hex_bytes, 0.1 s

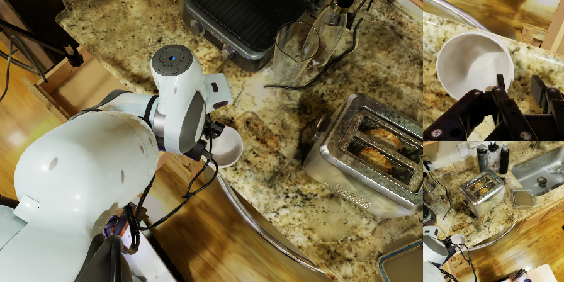R -26 932 292, 11 99 -6, -87 13 48, 36. Camera 1018, 0 96 28, 100 0 0

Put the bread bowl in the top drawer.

8037FA89980080080098E
